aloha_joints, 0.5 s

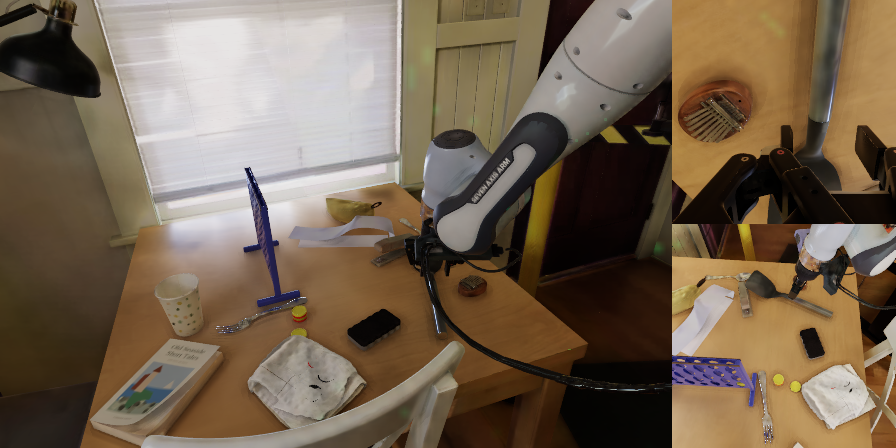R joints 9 35 -28 -118 6 160 49, 594 -234 63, 11 -25 -96, 92 40 0, 50. Camera 418 521 595, 43 -77 -47, -89 -45 -7
[0.161, 0.608, -0.489, -2.066, 0.104, 2.792, 0.861, 0.57]

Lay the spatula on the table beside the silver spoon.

[0.156, 0.660, -0.476, -2.045, 0.116, 2.809, 0.883, 0.57]
